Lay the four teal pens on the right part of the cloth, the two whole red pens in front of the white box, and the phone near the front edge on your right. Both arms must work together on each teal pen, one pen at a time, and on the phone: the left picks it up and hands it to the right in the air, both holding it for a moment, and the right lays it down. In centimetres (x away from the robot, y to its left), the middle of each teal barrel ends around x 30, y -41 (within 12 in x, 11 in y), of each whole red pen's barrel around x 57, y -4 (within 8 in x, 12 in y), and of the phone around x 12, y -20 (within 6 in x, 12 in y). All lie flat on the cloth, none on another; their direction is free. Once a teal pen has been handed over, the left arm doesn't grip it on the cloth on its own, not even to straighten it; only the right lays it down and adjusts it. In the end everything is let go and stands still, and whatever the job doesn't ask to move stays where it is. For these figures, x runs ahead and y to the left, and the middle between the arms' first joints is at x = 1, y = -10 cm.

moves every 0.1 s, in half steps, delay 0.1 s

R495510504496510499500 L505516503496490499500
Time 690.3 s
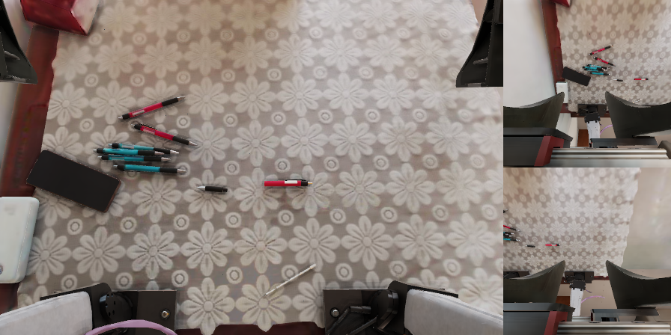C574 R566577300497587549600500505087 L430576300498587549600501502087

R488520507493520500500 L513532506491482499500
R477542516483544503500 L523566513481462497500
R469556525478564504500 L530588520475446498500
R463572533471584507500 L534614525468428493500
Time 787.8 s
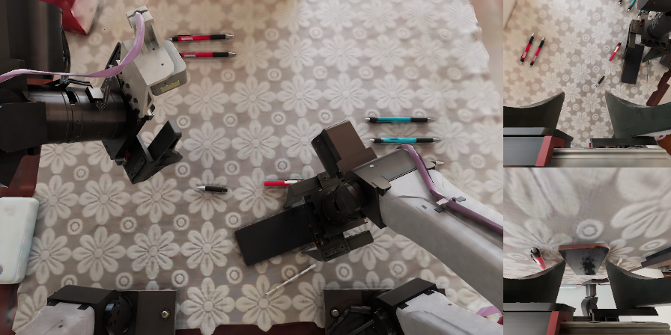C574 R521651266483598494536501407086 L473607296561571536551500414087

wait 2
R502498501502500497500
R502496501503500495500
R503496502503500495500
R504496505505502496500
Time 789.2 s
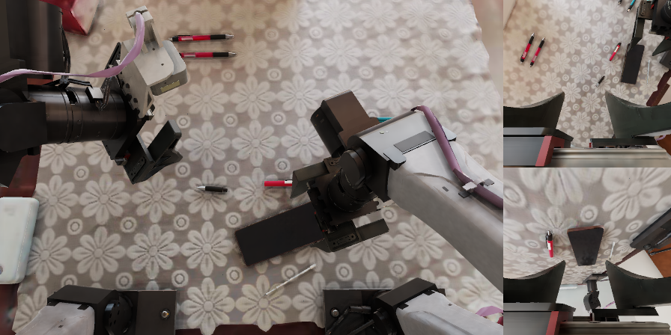C574 R525637270495600491535493406086 L473607296561571536551500414087

R611394600537494452500
R619396596533492447500
R619404589528492447500
R616410582525494447500
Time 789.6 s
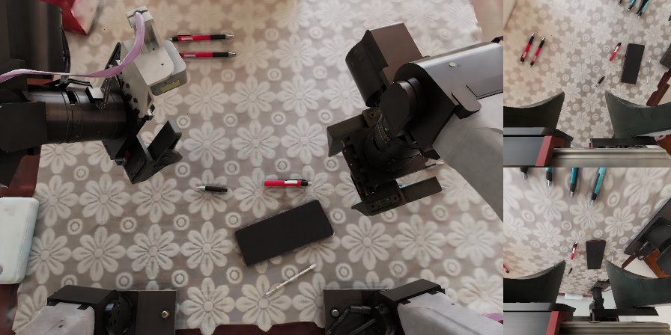C574 R540621284517598505534499406086 L473607296561571536551500414087

R597424564520494456500
R579436550517496463500
R554458531512496474500
R537472517508498484500
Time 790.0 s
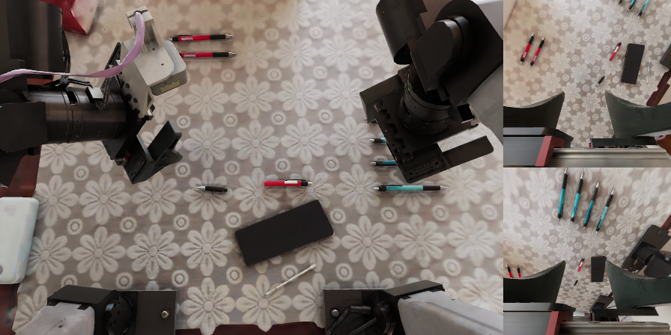C574 R552612294536592514536500407086 L473607296561571536551500414087

R522478510504498491500
R518480509504498493500
R515480510505500496500
R515480510505500496500
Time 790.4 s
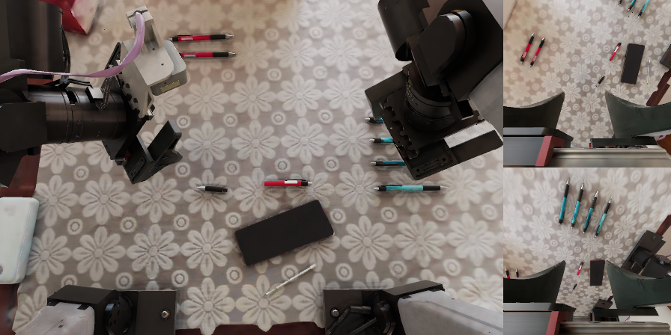C574 R554611294539591514537499407086 L473607296561571536551500414087

R512484508
R508490503
R503496499
hold
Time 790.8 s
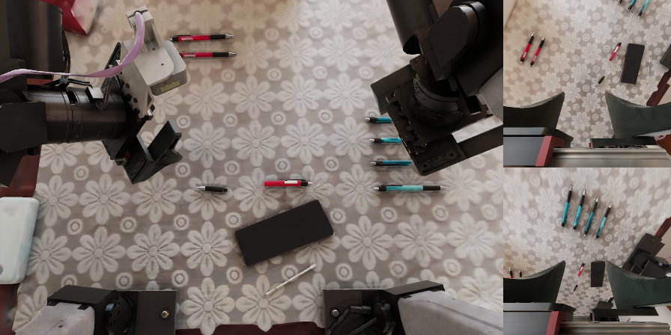C574 R556609295541590516537500407086 L473607296561571536551500414087

hold
hold
hold
hold
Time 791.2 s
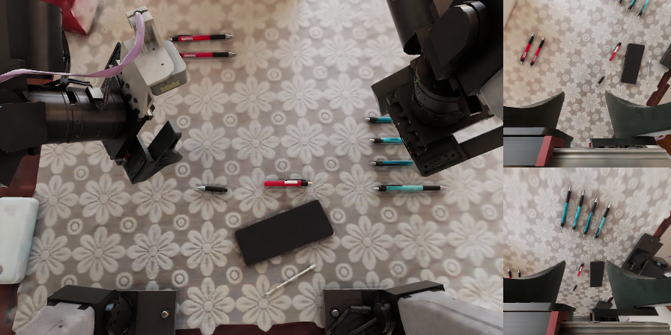C574 R556609295541590516537499407086 L473607296561571536551500414087

hold
hold
hold
hold
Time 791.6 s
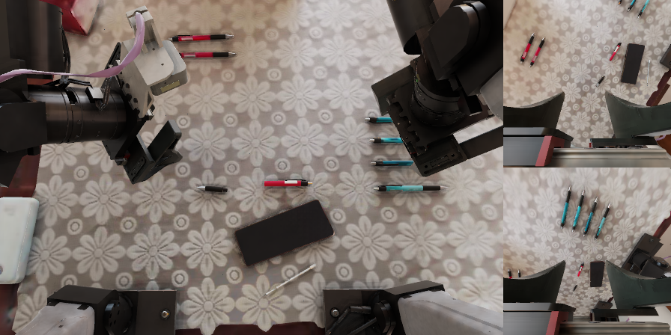C574 R556609295541590516537499407086 L473607296561571536551500414087

hold
hold
hold
hold
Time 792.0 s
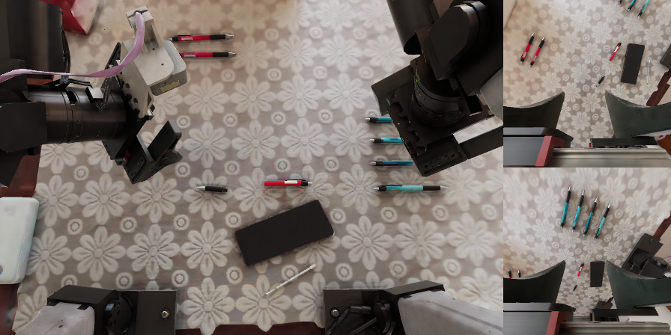C574 R556609295541590516537499407086 L473607296561571536551500414087

hold
hold
hold
hold
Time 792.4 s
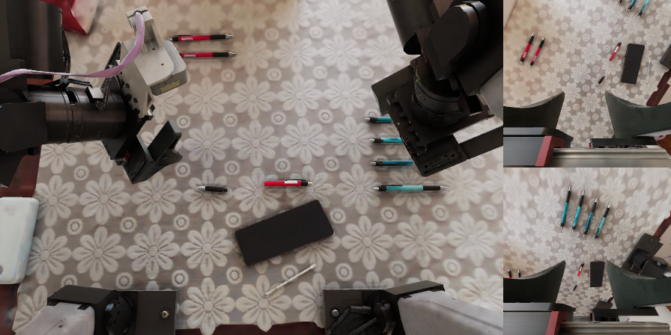C574 R556609295541590516537499407086 L473607296561571536551500414087

done
